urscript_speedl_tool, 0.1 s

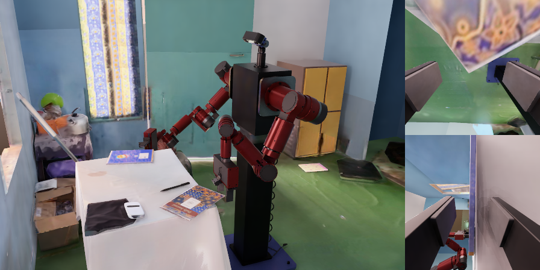R -321 736 1784, -27 0 -96, 0 100 0, 41. L 92 724 1288, 0 100 0, -35 0 94, 78. Camera 740, 0 34 94, 100 0 0

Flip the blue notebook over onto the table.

speedl(in_tool([0.007, 0.006, 0.026, 0.00, 0.00, 0.00]), a=5) # right
rq_move(143) # right
speedl(in_tool([0.000, 0.000, 0.000, 0.00, 0.00, 0.00]), a=5) # left
rq_move(1) # left
